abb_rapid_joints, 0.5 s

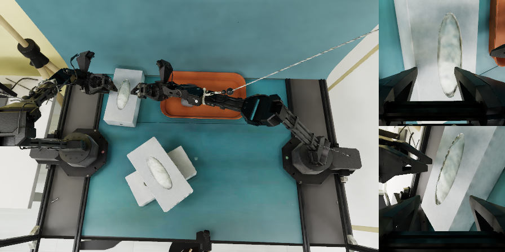R joints -20 51 -36 35 16 28, 237 239 110, 17 86 -48, 30 -51 -81, 65. L joints 93 -13 53 -46 50 38, 259 363 92, 19 -54 -82, -12 -84 53, 50. Camera -214 18 1021, 33 1 -95, 3 -100 0
T_ROB_R: MoveAbsJ [-20.5,51.0,-35.7,35.3,16.2,27.9], vmax, fine, tool0;
T_ROB_R: g_MoveTo 64.6;
T_ROB_L: MoveAbsJ [93.3,-13.2,52.8,-46.0,49.7,37.7], vmax, fine, tool0;
T_ROB_L: g_MoveTo 49.7;

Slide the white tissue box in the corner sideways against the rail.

T_ROB_R: MoveAbsJ [-18.6,35.0,-13.1,33.9,12.5,29.1], vmax, fine, tool0;
T_ROB_L: MoveAbsJ [67.2,-15.2,47.6,-22.9,38.8,-3.7], vmax, fine, tool0;
T_ROB_L: g_MoveTo 26.8;
